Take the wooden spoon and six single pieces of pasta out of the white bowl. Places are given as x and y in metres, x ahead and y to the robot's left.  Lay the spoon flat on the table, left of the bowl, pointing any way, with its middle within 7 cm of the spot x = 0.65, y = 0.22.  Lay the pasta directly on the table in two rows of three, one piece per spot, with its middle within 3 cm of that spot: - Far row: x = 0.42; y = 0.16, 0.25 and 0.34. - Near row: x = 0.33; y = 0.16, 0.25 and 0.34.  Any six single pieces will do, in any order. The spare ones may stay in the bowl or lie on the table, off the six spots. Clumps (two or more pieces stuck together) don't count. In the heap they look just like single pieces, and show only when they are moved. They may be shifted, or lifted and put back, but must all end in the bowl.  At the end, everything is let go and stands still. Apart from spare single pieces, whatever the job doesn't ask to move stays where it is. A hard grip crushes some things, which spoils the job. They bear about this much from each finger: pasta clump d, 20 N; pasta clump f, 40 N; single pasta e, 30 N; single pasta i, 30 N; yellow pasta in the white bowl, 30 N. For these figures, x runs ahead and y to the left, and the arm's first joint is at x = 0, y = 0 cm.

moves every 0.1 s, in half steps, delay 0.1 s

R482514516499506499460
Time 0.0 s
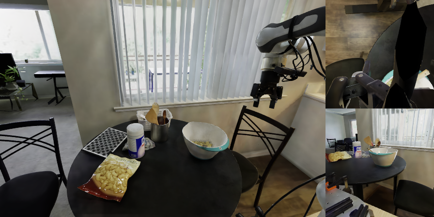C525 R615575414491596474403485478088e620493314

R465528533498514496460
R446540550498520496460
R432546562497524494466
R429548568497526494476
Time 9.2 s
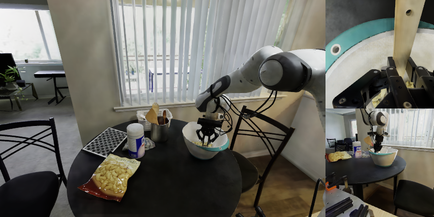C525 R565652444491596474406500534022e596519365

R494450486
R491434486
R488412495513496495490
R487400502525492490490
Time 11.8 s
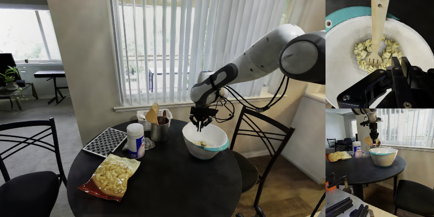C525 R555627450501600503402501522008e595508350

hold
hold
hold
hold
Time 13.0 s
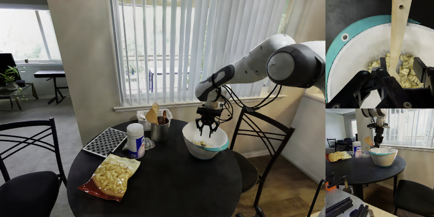C525 R566638448493597477406502534045e597515361

R484558485488500508500
R481546485493500507500
R484536491496500507500
R487530496499500507500
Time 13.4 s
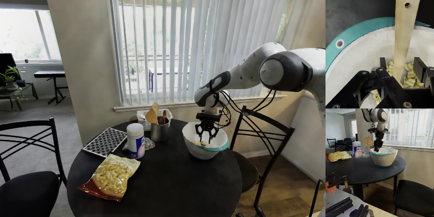C525 R564647446493596473406503534046e596519365

R490522496499500507500
R490520496499500507500
R490520493499500507500
R490522493499500507500
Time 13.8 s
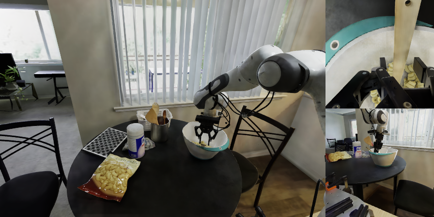C525 R564649446493596473406503534046e595520366

R491524492499502507500
R493524490499502507500
R493518490499500507500
R494512492497500506500
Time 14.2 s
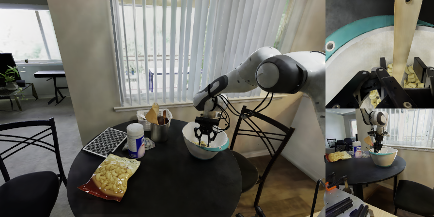C525 R564651445493596473406503534046e595521366

R494508492497500506500
R493506493499502507500
R494504495499502507500
R494504495499500507500
R495504493497500506500
R495504493497500506500
R495504493497500506500
R495504493497500506500
R495504493497500506500
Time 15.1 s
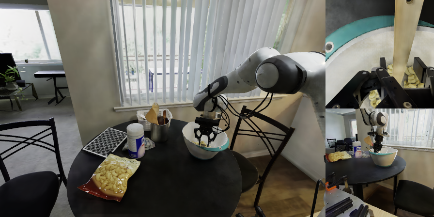C525 R563652445493596473406502534046e595522367

R495504493
R500504494
R501502496
hold
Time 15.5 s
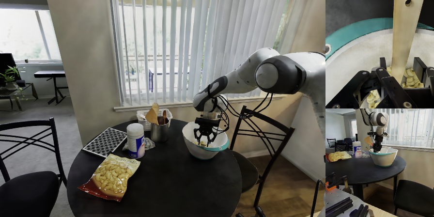C525 R563652444491595472406501534046e595522367

hold
hold
hold
R501498499500502500462
R501498499500502500462
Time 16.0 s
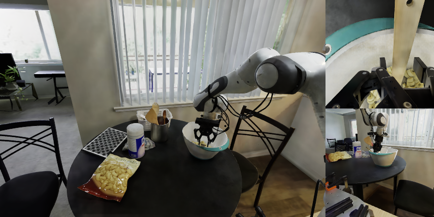C525 R563652444490595472406501534043e595522367

R498482493500500500466
R495464487500500500476
R492446485500500500486
R491430481501500499487
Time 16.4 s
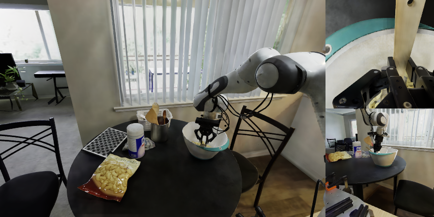C525 R562651444490595472406500534021e595520366

R491414486514496494487
R490404493526492489490
R490400502537490483490
R491400510546490480490
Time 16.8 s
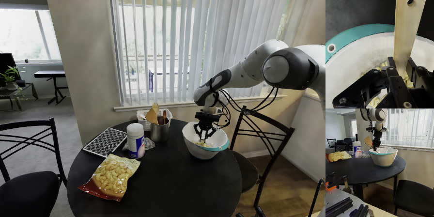C525 R560639446492598481405498530021e596515359

R481408518549490480490
R474418522549490480490
R475442518540492483490
R481462512528496487490
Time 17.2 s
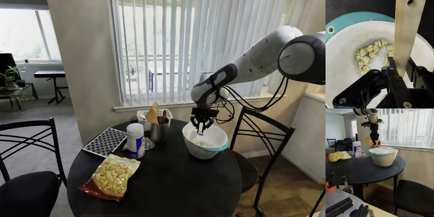C525 R555627450501600503403501523021e595508351

R489478509521498492490
R495482512518500492490
R495484514515500492490
R492482512515500492490
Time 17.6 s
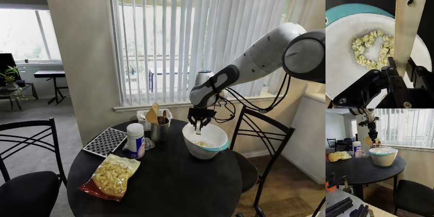C525 R553626451504599511402502521021e595507348

R491480510514500494490
R493482507513502495490
R499484504508502497490
R503486503508502497490
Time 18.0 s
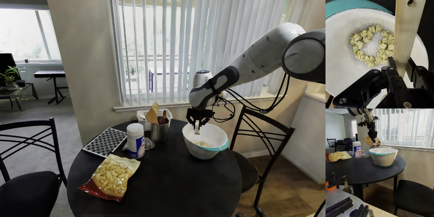C525 R551625452505599514402502520021e594507347

R503488503506502497490
R503488500506502497490
R501488501506502497490
R501488501506502497490
R501488501506502497490
R501486501506502497490
R501488501506502497490
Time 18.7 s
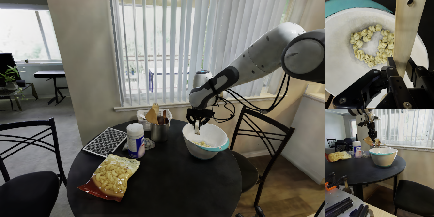C525 R552625453505599515402502520021e594507347

R500488500506502497490
R501490499504502498490
R501490499
R501492499
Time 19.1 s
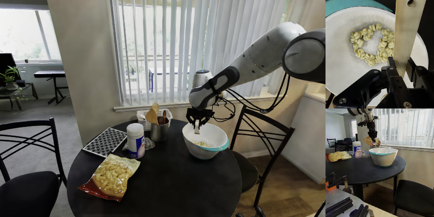C525 R552624453506599515402503521021e594506347

R501492499
R501492499
R501492499
R500490500
R500492500
R499494499
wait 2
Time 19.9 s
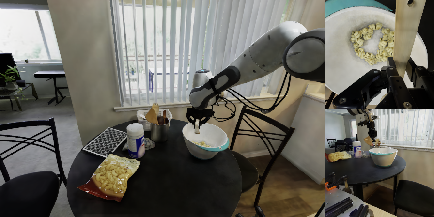C525 R552624452506599516402503521021e594506346

hold
R478500491507494498490
R455504481511486500490
R432508468513478501490
R419510458514472502490
R422510461513474501490
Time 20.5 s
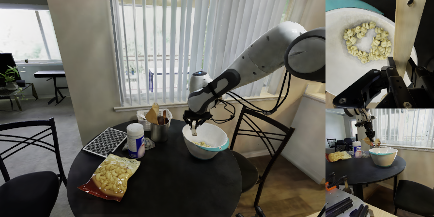C525 R541625449504597524400501510021e592506344

R423516462516472501490
R425520464517468502490
R438522470514472502490
R444538473513476501490
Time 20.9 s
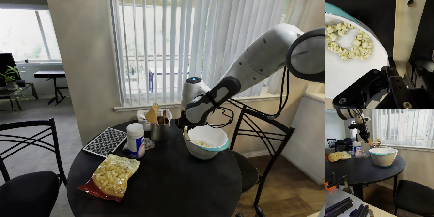C525 R530628443498594533400500494021e590506343

R445552477511478500490
R457550488508484500490
R467570494506490500490
R476582502
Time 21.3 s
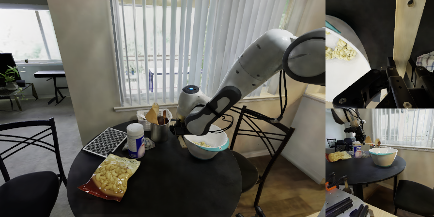C525 R524633439495593536401500486021e587507343

R480592506
R485602511
R489606515
R490606520
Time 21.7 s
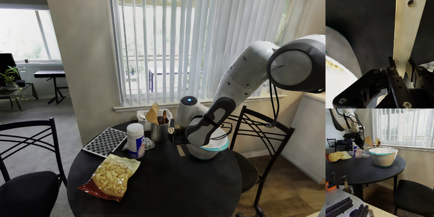C525 R523646437495593536401500485021e581513347

R490606523
R488606527
R488600527
R487596529
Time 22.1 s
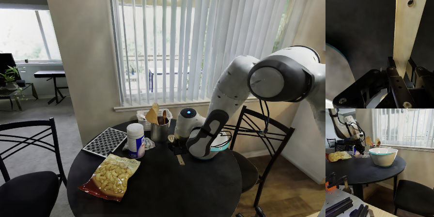C525 R523660436495593536401500485021e574520351

R487588526
R487566526
R488556525
R488548525
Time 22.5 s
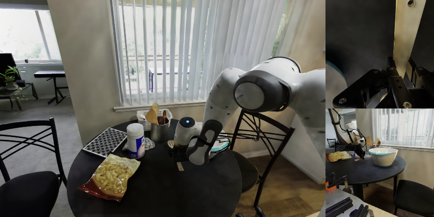C525 R523670437495593536401500485021e569527354

R490536523
R491536522
R491536522
R492538520
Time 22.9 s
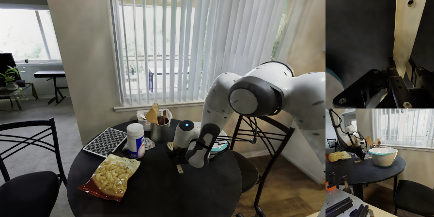C525 R523674437495593536401500485021e567531355

R491532519
R492532517
R492532517
R492534517
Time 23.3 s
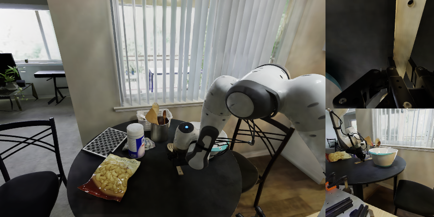C525 R522677438495593536401500485021e566533356

R492534517
R492530517
R492524517
R494518519
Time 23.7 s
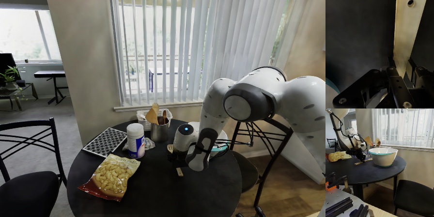C525 R522679438495593536401501485021e565534357

R494516519
R492514517
R494516516
R494516516
R494516516
R494516516
R494516516
R495516514
R496516513
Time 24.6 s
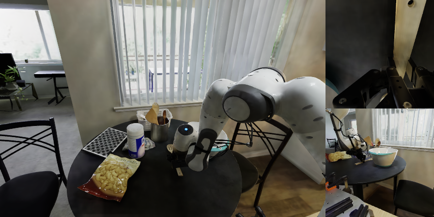C525 R522679439495593537401501484021e564535357

R496512510
R498508509
R497504506
R499504504
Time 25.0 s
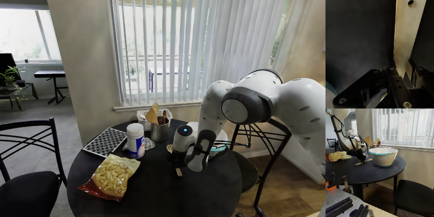C525 R522680439495593537401501484021e564536357

R499504504
R499504504
R499504504
R499504504
R499504504
R500504503
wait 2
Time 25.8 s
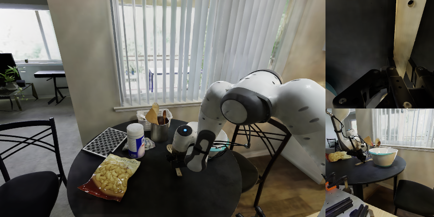C525 R521681440495593537401500485021e564537357

hold
R500500500499500499514
R500500500499500499510
R500474500499500499510
